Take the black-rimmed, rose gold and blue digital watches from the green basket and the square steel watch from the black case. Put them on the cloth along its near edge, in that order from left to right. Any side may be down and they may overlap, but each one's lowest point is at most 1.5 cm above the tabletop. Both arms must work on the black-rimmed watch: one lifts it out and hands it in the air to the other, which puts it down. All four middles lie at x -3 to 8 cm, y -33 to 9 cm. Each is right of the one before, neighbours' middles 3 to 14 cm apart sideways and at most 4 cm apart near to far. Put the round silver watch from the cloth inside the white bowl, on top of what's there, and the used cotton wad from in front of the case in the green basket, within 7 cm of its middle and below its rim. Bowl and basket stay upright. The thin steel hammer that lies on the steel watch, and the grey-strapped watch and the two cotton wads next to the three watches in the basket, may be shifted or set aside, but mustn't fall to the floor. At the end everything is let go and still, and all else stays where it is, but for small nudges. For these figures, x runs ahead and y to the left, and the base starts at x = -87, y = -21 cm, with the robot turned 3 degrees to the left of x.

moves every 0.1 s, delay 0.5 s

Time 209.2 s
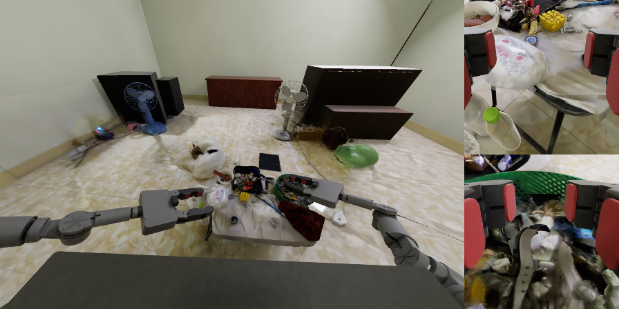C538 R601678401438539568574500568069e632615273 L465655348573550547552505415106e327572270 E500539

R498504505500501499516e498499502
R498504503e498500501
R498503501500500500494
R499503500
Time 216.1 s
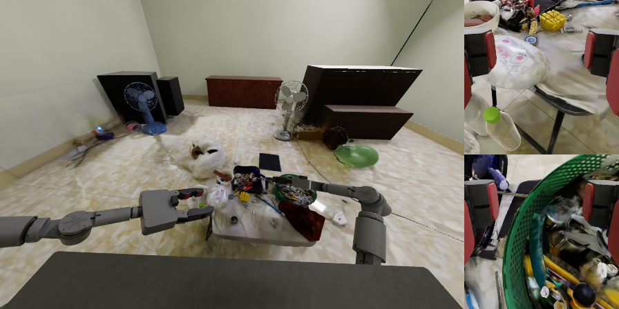C538 R587673398467565569593535512106e600628263 L465655348573550547552505415106e327572270 E500539

R499503500
R500503500
R500500500
R500500500
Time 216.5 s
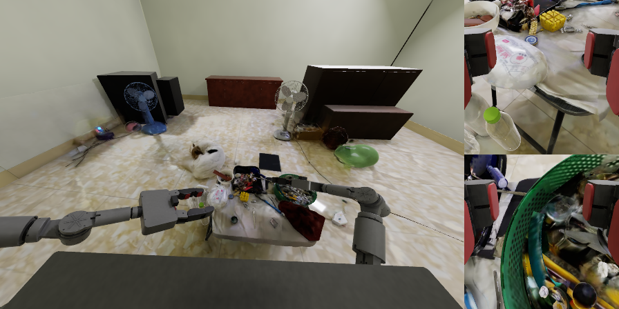C538 R587674398467565569593535512106e600628263 L465655348573550547552505415106e327572270 E500539

hold
hold
R498500501
R496500501
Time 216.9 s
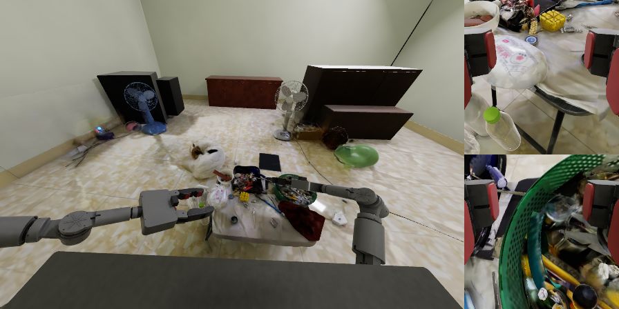C538 R587674399467564569593535512106e600628263 L465655348573550547552505415106e327572270 E500539

R494500502500499500500
R492500502
R491499503500499501500
R491500503
R492500503500499501500
R491500503500498500500
R493499502
